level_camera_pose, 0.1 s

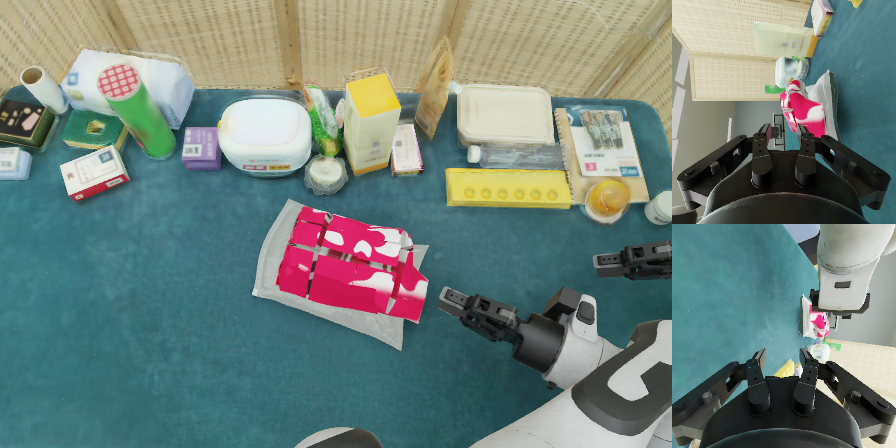R 449 756 210, -85 53 4, -53 -85 3, 53. L 182 723 144, -87 15 47, 14 99 -6, 42. Camera 866, 1 94 35, 100 -1 0
R612689302415553504447415503053 L546681286413515547514599494042

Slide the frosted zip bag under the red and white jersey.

L549678284413515546514599495042
